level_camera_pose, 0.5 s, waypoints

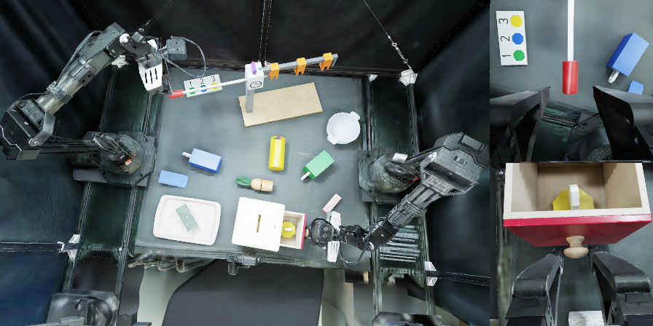R 211 1004 40, -70 71 14, 18 -2 98, 25. L -226 773 460, 29 96 -1, 22 -7 -97, 43. Camera 1054, 0 96 27, 100 0 0
R553751260430571514518498598025 L444693365529596499522493403043

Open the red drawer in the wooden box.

R555751259431571513518499598000 L444693365529596499522493403044
